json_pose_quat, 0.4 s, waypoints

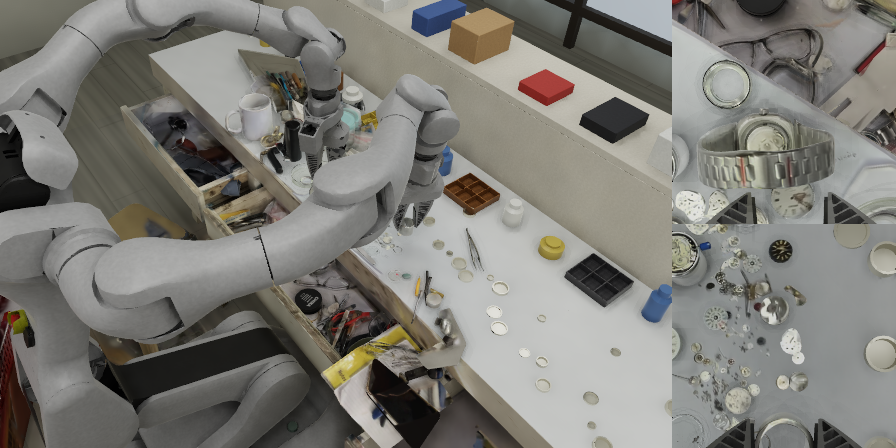R 633 -64 70, 9 19 -98, 92 -39 1, 33. L 584 169 51, 0 -1 -100, -52 85 -1, 38. Camera -51 -752 999, 42 58 -70, 81 -59 0
{"right": {"position": [0.633, -0.064, 0.070], "rotation": [0.056, -0.830, -0.548, -0.090], "gripper": 0.033}, "left": {"position": [0.584, 0.169, 0.051], "rotation": [0.002, -0.273, 0.962, -0.003], "gripper": 0.038}}

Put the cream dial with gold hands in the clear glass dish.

{"right": {"gripper": 0.020}, "left": {"position": [0.583, 0.172, 0.017], "rotation": [0.002, -0.275, 0.961, 0.001], "gripper": 0.037}}
